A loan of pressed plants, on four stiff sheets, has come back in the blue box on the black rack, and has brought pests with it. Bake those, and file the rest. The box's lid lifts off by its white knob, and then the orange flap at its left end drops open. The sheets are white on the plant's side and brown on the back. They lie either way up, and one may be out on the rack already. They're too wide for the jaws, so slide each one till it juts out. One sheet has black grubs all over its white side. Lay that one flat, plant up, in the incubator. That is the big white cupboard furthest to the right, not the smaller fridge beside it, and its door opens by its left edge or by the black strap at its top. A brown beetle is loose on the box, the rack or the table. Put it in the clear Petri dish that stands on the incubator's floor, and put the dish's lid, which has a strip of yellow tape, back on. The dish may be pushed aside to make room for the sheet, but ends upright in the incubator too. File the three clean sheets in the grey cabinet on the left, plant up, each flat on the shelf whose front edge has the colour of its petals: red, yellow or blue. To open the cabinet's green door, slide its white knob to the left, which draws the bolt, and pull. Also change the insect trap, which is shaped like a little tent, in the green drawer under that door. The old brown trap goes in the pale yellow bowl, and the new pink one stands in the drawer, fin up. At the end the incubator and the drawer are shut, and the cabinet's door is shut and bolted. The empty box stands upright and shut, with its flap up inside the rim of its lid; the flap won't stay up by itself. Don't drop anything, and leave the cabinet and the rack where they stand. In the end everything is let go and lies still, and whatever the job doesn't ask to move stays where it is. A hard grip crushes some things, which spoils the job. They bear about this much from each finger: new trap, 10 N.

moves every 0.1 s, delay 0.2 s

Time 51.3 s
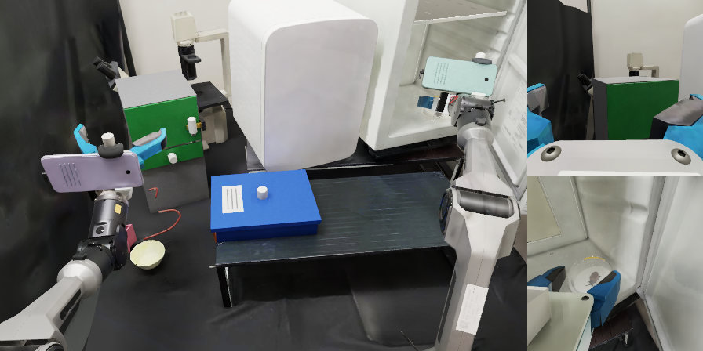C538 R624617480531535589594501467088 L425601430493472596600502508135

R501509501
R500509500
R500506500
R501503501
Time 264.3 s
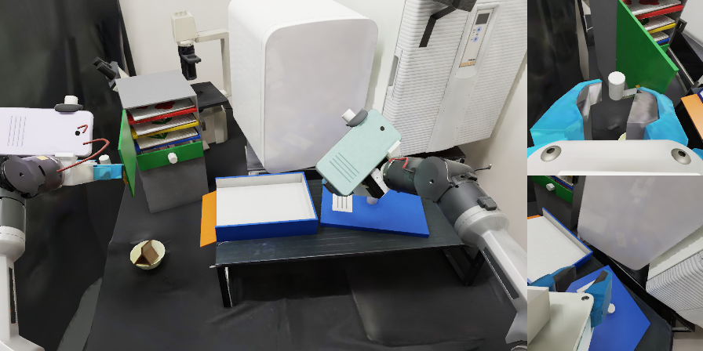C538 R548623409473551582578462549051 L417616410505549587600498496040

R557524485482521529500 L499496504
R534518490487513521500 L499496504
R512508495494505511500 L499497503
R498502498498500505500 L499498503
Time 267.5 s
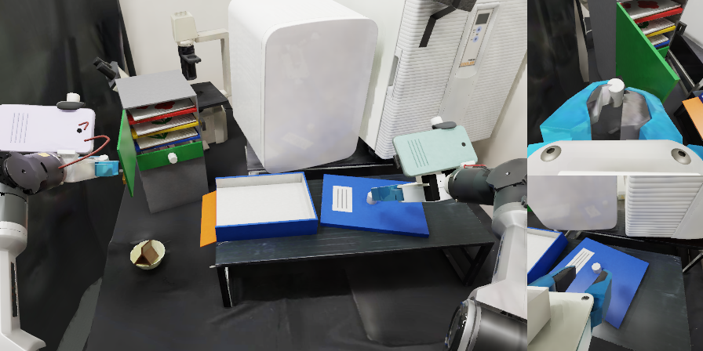C538 R568630403476559577595500530051 L417615411505548588600499495014

hold
L510499502501499500500
L520499504501498500500
L534499509502496500500
L543499512503495500500
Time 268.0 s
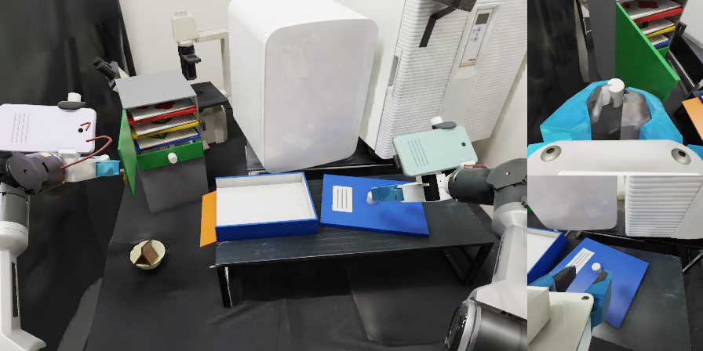C538 R568630403476559577595500530051 L420615412504548588600499496014

L547499518504495500500
L546499523504494500500
L542499531504494500500
L538498537504493500500
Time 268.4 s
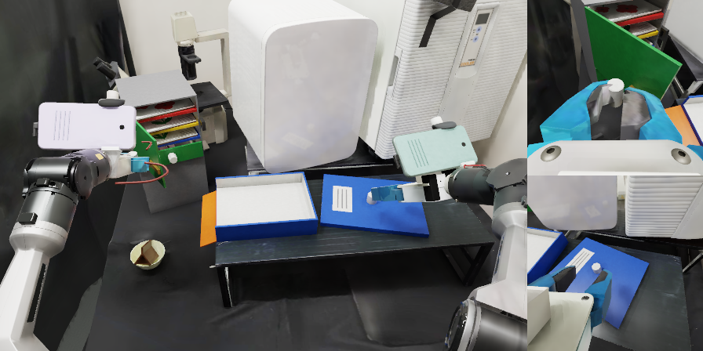C538 R568630403476559577595500530051 L436615416500545589600499500014

L530498542504493500500
L522498545503493500500
L511498542503493500500
L503498538502493501500
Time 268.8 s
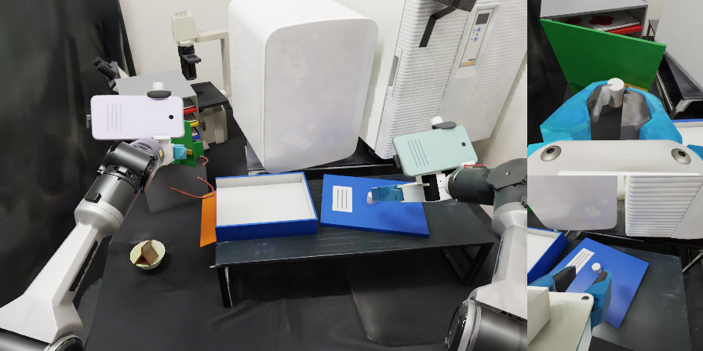C538 R568630403476559577595500530051 L450615430495542591600499506014

L496498533502493501500
L492499529502494501500
L490499523501494501500
L488499519501494502500
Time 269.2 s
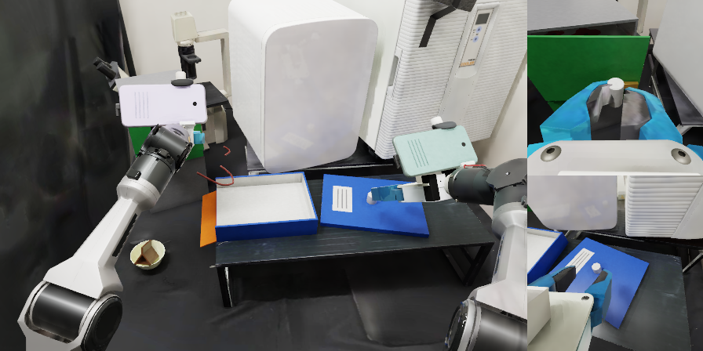C538 R568630403476559577595500530051 L454615443491539591599499510014

L489499515501495502500
L489499512500495501500
L490499510500496501500
L492499509500496501500
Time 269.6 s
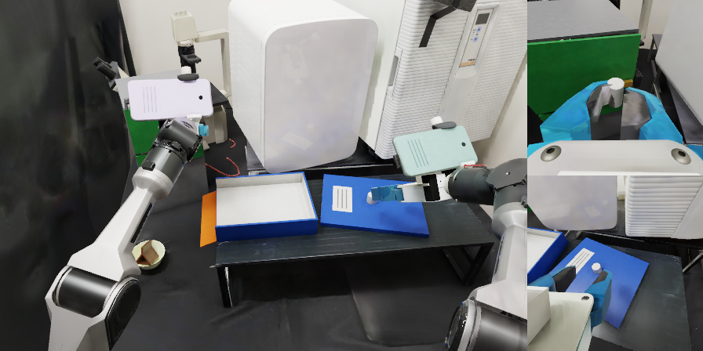C538 R568630403476559577595500530051 L454615450488538592599499513014

L492499506500497501500
L492499505
L491499505
L491499505
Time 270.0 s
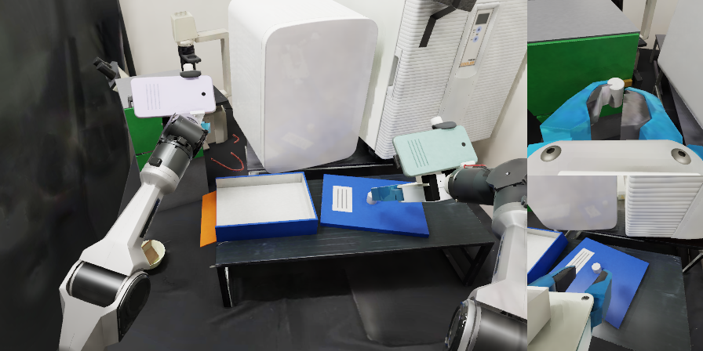C538 R568630403476559577595500530051 L454615451487539591599498515014

L491499505
L491499505
L491499505
L491499505
L494499506
L497499508
L500499509
L502499509
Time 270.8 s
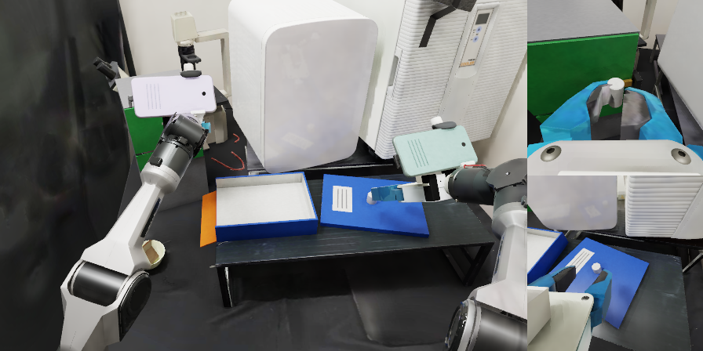C538 R568630403476559577595500530051 L455615451487539591599498515014

L502499509
L501499508
L503499508
L507498509
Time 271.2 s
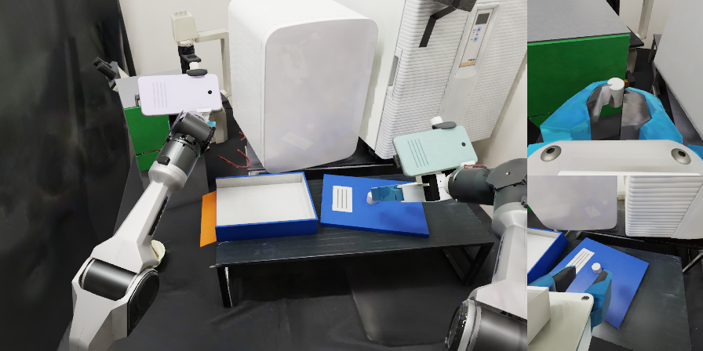C538 R568630403476559577595500530051 L457615452486540591599498516014

L506498509502500502500
L505498509503501502500
L504498509503502502500
L504498509503502502500
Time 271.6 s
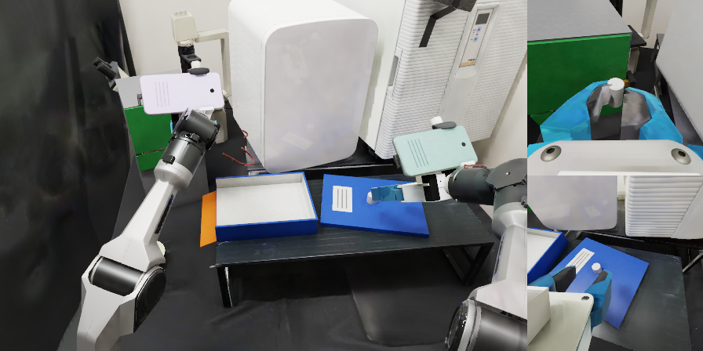C538 R568630403476559577595500530051 L457615452484541590598498518014

L505498509503502502500
L506499509503502502500
L506499509503502502500
L505498509502502502500
L506498509502502502500
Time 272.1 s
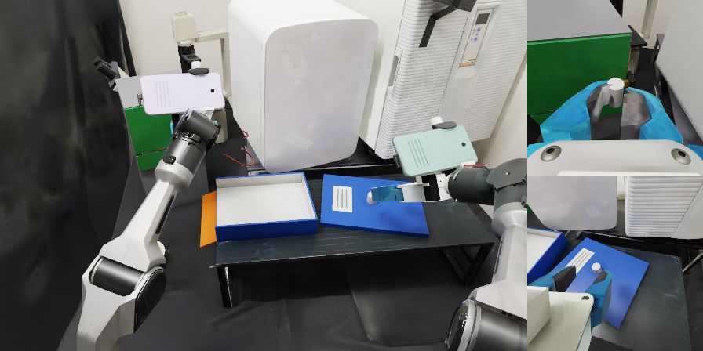C538 R568630403476559577595500530051 L457615452484540590598498519014

L506498509503502502500
L505498508503502502500
L505498508503502502500
L505498509502502502500
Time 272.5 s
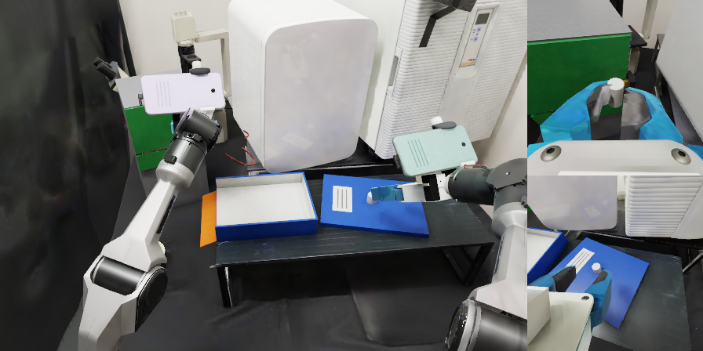C538 R568630403476559577595500530051 L457615452483540590598499519014

L505499509502502502500
L505498508502503502522
L505498508503503502522
L504499506502502502512
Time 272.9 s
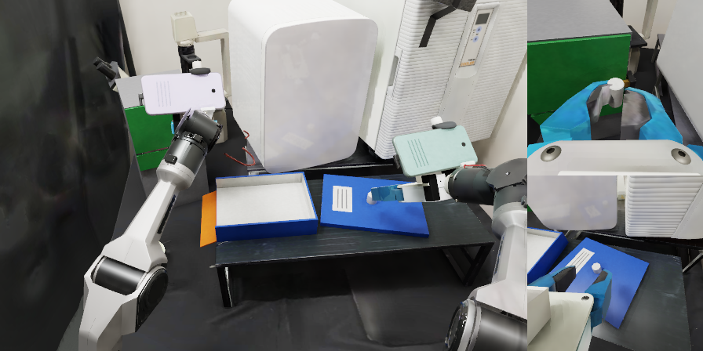C538 R568630403476559577595500530051 L458615453484540590598499518024

hold
L497497498
L496497497
L497497498
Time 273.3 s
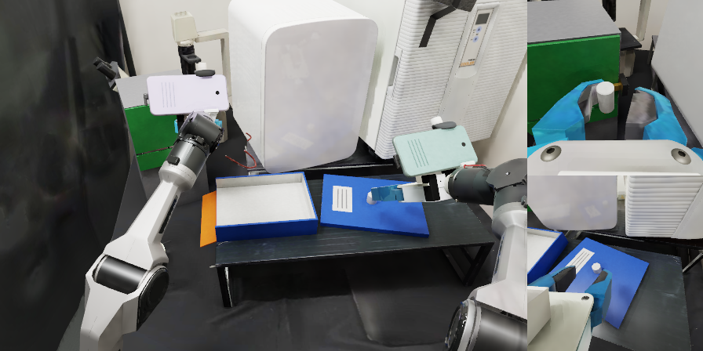C538 R568630403476559577595500530051 L460616455486538591599500516036

L498498498
L500496481
L502494465
L505492456
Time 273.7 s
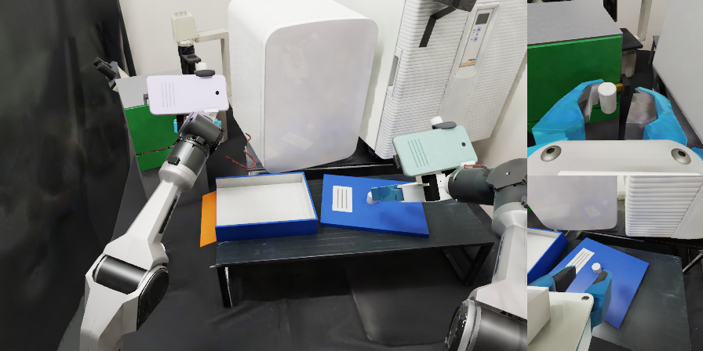C538 R568630403476559577595500530051 L458616454484539591599501516036

L509490455501502500500
L508502459502509504500
L506515463502515509500
L505530465504522511500
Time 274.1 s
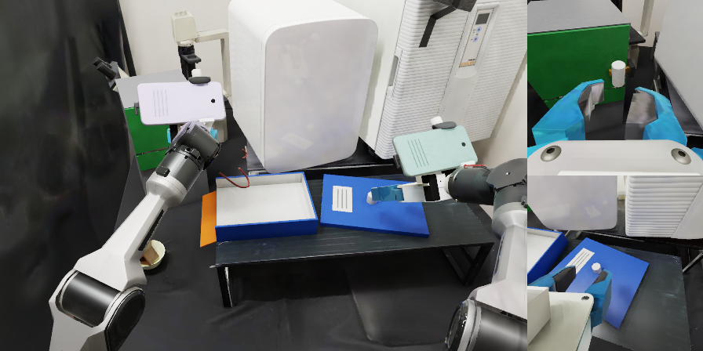C538 R568630403476559577595500530051 L458614438485538591599502515036

L504537466506526512500
L501542462509527510500
L502542459512527508500
L503542457513525504500
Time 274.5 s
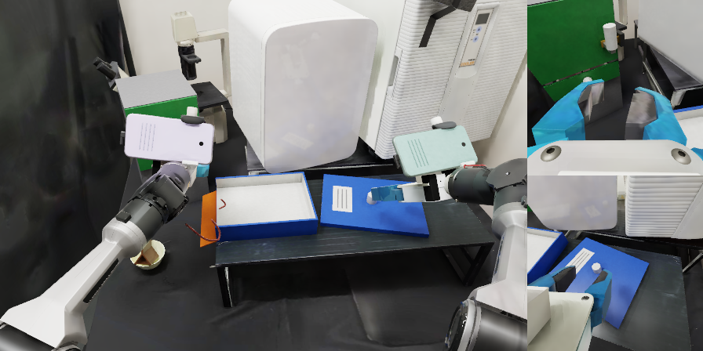C538 R568630403476559577595500530051 L457627425506534594599513490036

L504542456514522501500
L503541456514517496500
L501540456514513491500
L498539456511508484500
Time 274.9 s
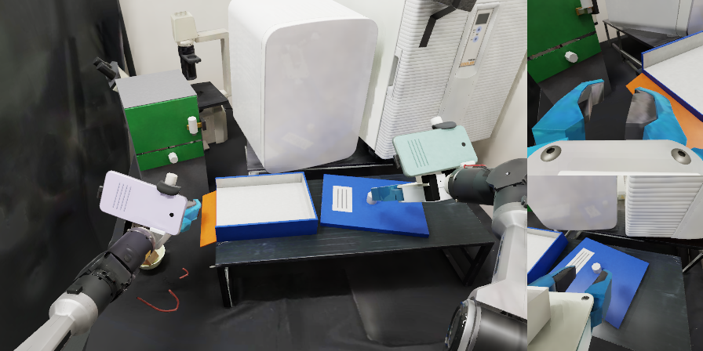C538 R568630403476559577595500530051 L456645409529523593593517467036

L497537455509504478500
L498522471506502483500
L500506486504501491500
L500495498503500498500
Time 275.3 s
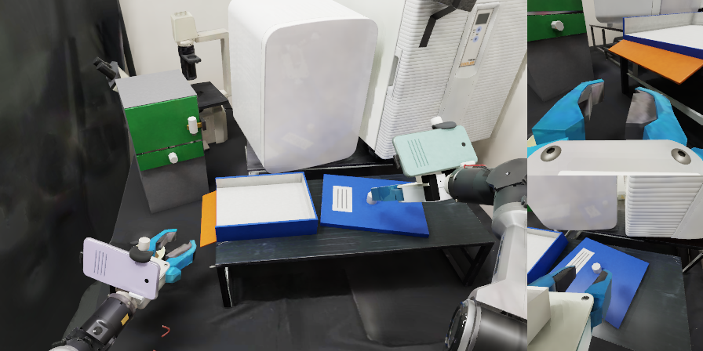C538 R568630403476559577595500530051 L455660394538509592592500461036

L498496501
L498499501
L498499501
L498499501
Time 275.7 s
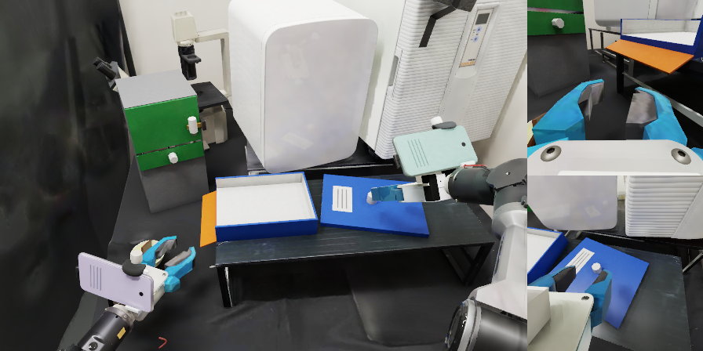C538 R568630403476559577595500530051 L455659394539507592592499461036

L498499501
hold
hold
hold
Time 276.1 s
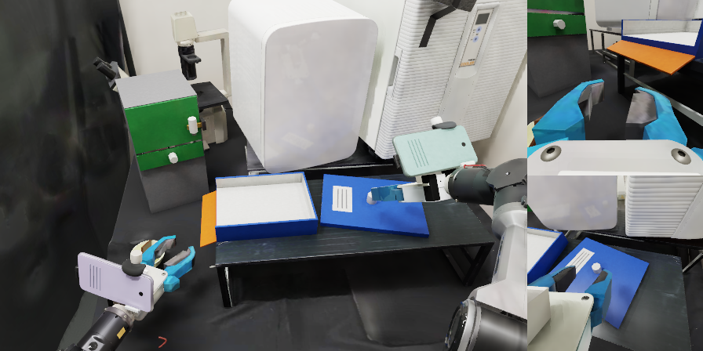C538 R568630403476559577595500530051 L455659394539506592592500461036

hold
hold
R497510510 L509502503500502500465
R493521519 L518503506500503500465
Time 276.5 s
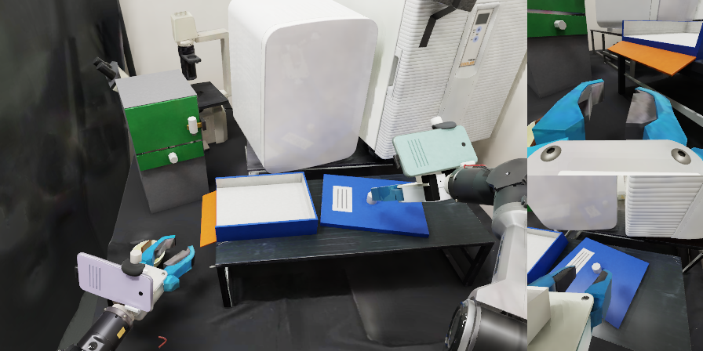C538 R568630403476559577595500530051 L454659394539506592592499461036

R493526525 L523502508501504500480
R496526526 L522501510501503500500
R498520523 L522500511501503500500
R499515520 L522498511502503500500
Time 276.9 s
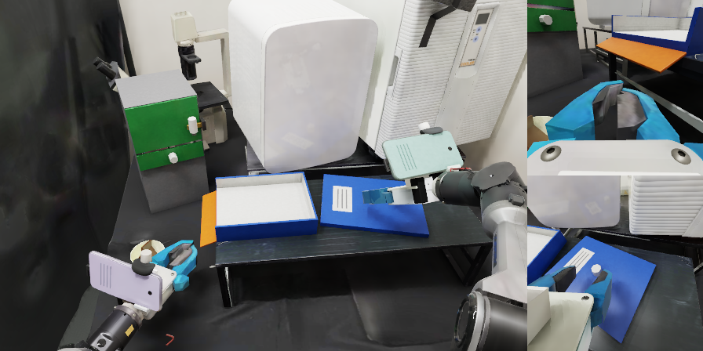C538 R565638409474560576595501531051 L462661395543507590590499457000

R501508513 L514497508
R502504507 L506495506
R503501503 L501494504
R503500502 L501494503
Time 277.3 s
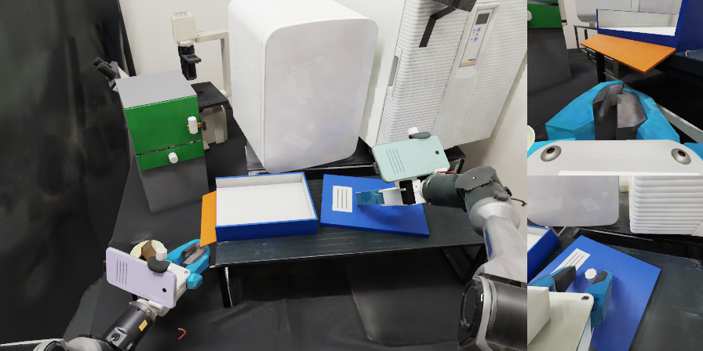C538 R563641414475559577595500531051 L467662397545507589589499455000

R503500502 L501495502
R503500502 L501495502
R503501501 L501496502
R502501501 L500497501
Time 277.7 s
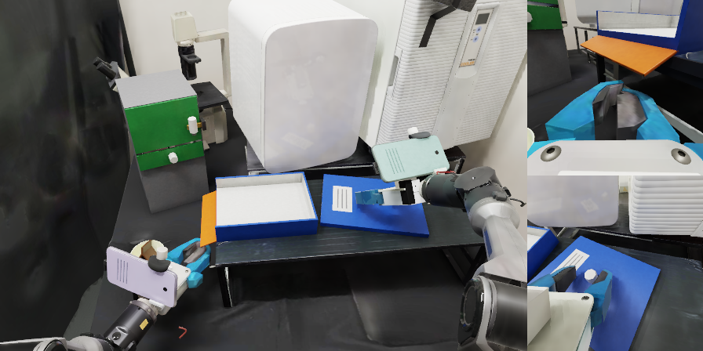C538 R564641414475559577595500530051 L467662398545506589589499455000

hold
hold
hold
R500499500500499500493
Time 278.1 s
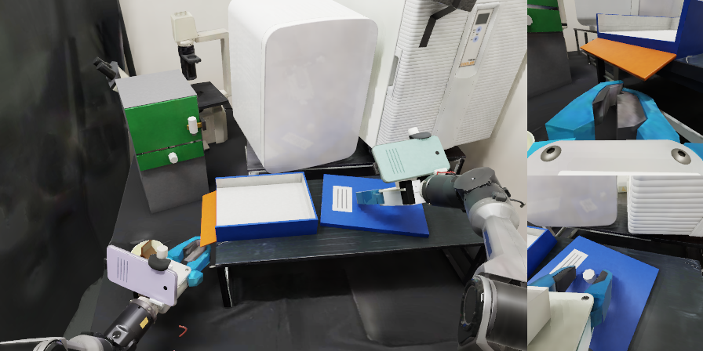C538 R564642414476559577595500530051 L467661398545506589589499455000

R500499500500499500493
R499499500500499500486
R500499499500500501486
R500499499500500500486
R500499499500500500486
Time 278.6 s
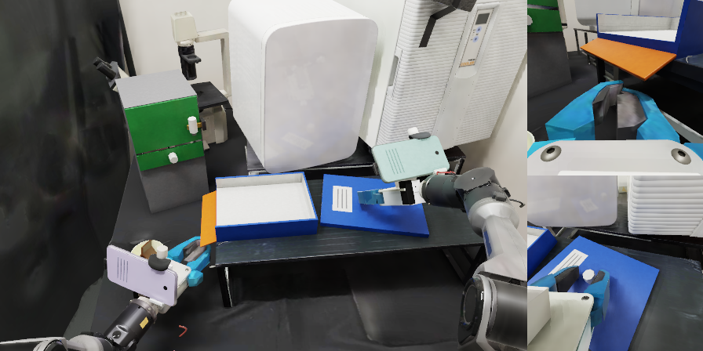C538 R564642414476559577595500530033 L467661398545506589589499455000

R499500499500500500486
R499500499500499500487
R500500499500500500493
R499500499500500500493
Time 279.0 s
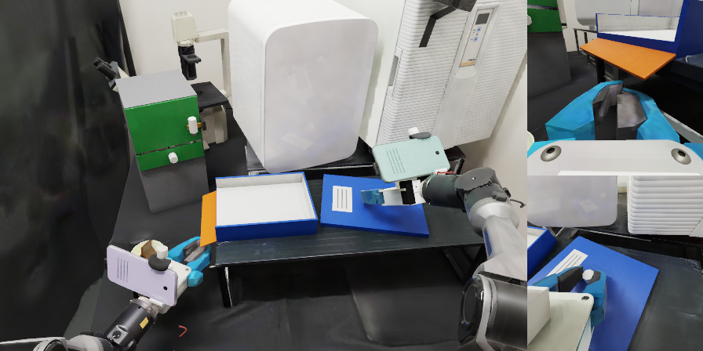C538 R564642414475559577595500530023 L467661398545506589589499455000

R499500500500500500493
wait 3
R500483500 L498492499
R500466500 L496484498
R495456500 L496478498
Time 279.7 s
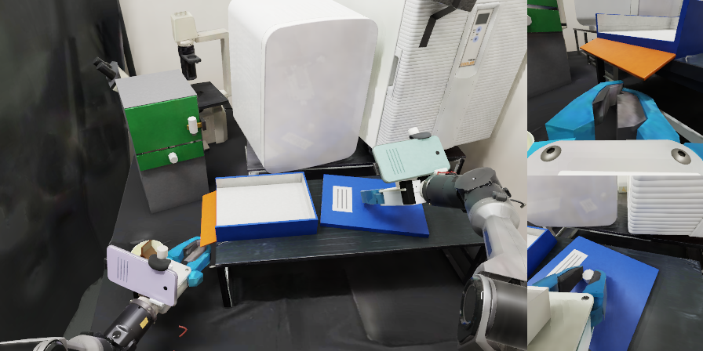C538 R564641414475559577595500531023 L467660398545505589589500455000

R491453500502500500490 L497478498
R473465499501498500490 L499479499497500500500
R457476498501496500490 L499480499497500500500
R444485497500494499490 L503488500497499500500
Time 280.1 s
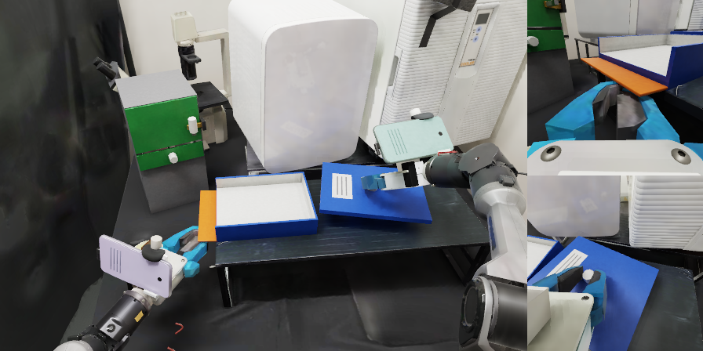C538 R561629414474560576595500532023 L467650397546503589589500454000

R441488499501494499490 L508494501497499500500
R441486502502495499490 L512499502
R440485504503496500490 L512500503
R439486506502496500490 L506500503
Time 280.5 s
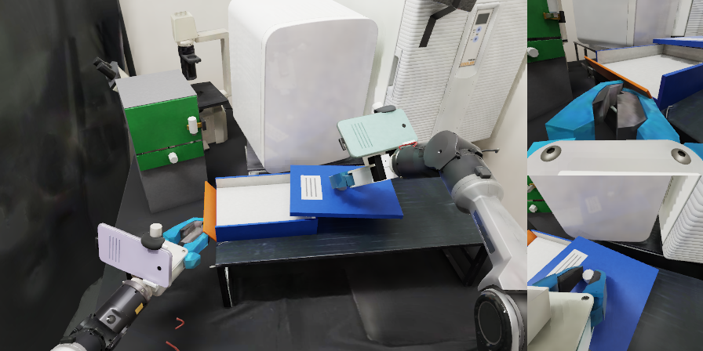C538 R539628411467563570591500542023 L470645397546504588589499454000

R438486506502496500490 L501502502
R437486506502495500490 L498503502
R436486506503495501490 L498503501
R436486505503495501490 L498503501
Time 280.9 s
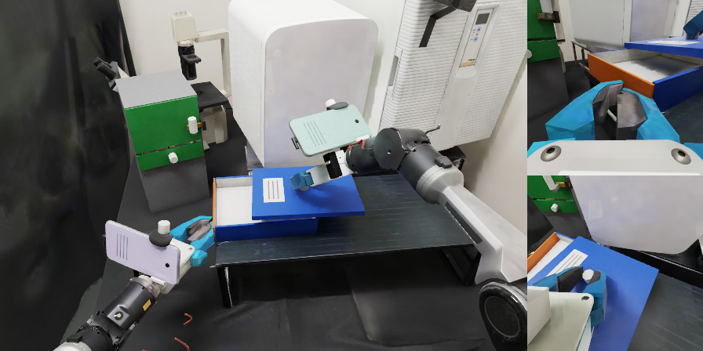C538 R517627410463565566587499549023 L471644398546505589589499454000

R435486505502495500490 L499503501
R457487506502497501490 L499503501
R480489505
R497491506
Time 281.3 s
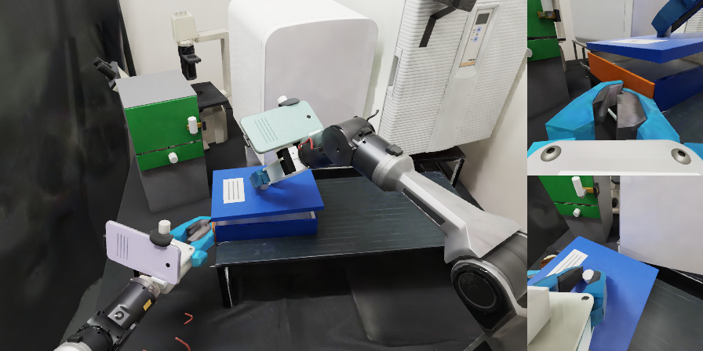C538 R496626410459566563583499555023 L471645398545505589589499455000

R500491506503501501490
R500490507504500501490
R499490507504500501490
R499490506503500501490
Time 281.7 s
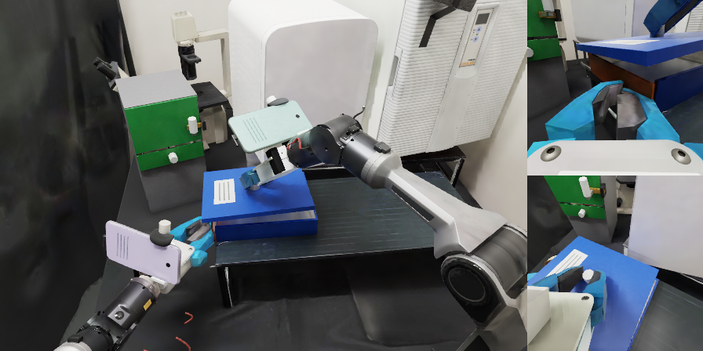C538 R495627410459567562583500555023 L471645398545505589589499455000

R499491505503500501490
R499494504
R500498503
hold
